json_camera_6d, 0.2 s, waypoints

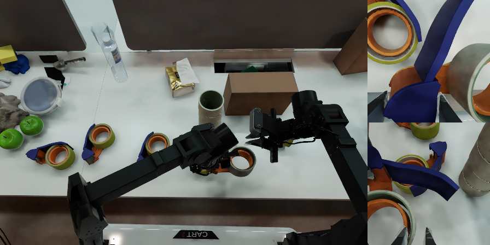R 203 53 719, -67 26 69, 18 -85 49, 16. L 89 123 726, 26 26 93, 96 -19 -21, 41. Camera 852, -3 -48 -88
{"right": {"position": [0.203, 0.053, 0.719], "rotation": [-0.717, -0.453, -0.530, 0.177, -0.854, 0.490], "gripper": 0.016}, "left": {"position": [0.089, 0.123, 0.726], "rotation": [-0.122, -0.946, 0.300, 0.958, -0.191, -0.215], "gripper": 0.041}}

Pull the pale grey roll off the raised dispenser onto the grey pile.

{"right": {"position": [0.189, 0.064, 0.722], "rotation": [-0.726, -0.407, -0.554, 0.103, -0.862, 0.497], "gripper": 0.015}, "left": {"position": [0.085, 0.116, 0.725], "rotation": [-0.077, -0.974, 0.212, 0.963, -0.128, -0.238], "gripper": 0.000}}
